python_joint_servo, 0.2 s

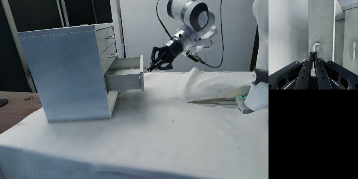R joints 12 -3 -39 -159 104 135 -54, 437 -76 138, 71 43 -56, 56 14 82, 7. Camera 269 656 350, 30 -88 -38, -95 -29 -9
arm.servo_j([0.210, -0.052, -0.685, -2.778, 1.817, 2.354, -0.947])
arm.gripper.move(0.007)

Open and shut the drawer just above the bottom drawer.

arm.servo_j([0.221, -0.031, -0.676, -2.758, 1.831, 2.354, -0.938])
arm.gripper.move(0.000)
